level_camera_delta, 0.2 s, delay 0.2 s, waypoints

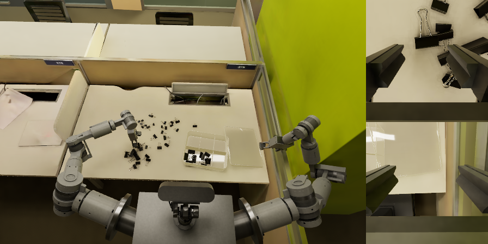R 506 1165 562, -2 97 24, 100 4 -7, 74. L -314 1377 712, 0 100 1, 17 1 -98, 56. Camera 1437, 1 84 54, 100 -1 0

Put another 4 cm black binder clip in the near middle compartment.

R500500500500500500500 L500515500499513501499
